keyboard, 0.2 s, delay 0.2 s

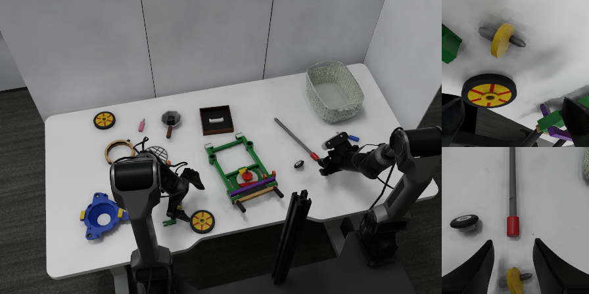R 329 1178 804, -38 72 59, 81 -6 59, 39. L -79 1177 643, 51 86 -7, 31 -11 94, 99. Camera 1231, 0 81 58, 100 0 0

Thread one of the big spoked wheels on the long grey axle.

L> a3 f1 s5 k2 q1 l2
